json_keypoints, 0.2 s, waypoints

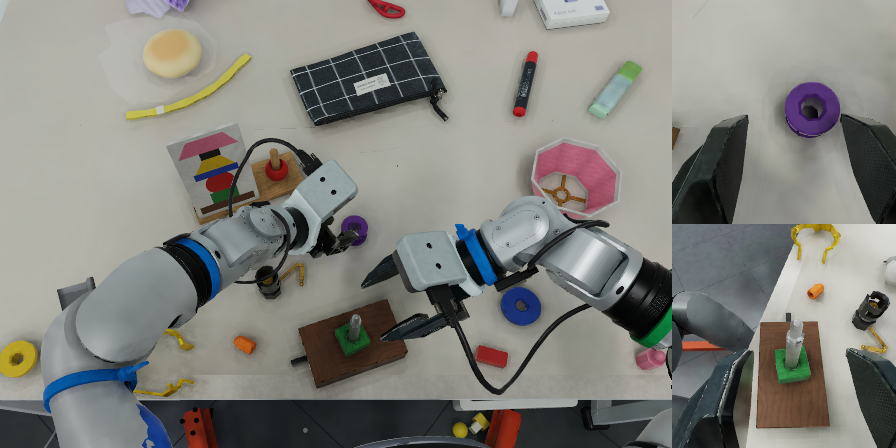R 232 -38 133, -14 82 -55, 98 18 1, 56. L 380 -18 48, 37 -60 -71, -87 -49 -5, 52. Camera 76 32 671, 43 -7 -90, -15 -99 0
{"right": {"points": [248.8, -136.9, 199.3, 194.1, -45.4, 132.3, 268.9, -31.6, 133.3]}, "left": {"points": [336.0, 53.7, 133.9, 349.0, -35.3, 46.7, 411.6, -0.4, 50.0]}}

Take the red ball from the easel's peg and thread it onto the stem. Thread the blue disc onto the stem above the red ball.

{"right": {"points": [246.9, -167.8, 204.2, 190.7, -77.5, 133.0, 279.2, -66.2, 133.2]}, "left": {"points": [325.9, 54.3, 136.2, 350.4, -35.6, 52.4, 408.8, 6.6, 55.2]}}
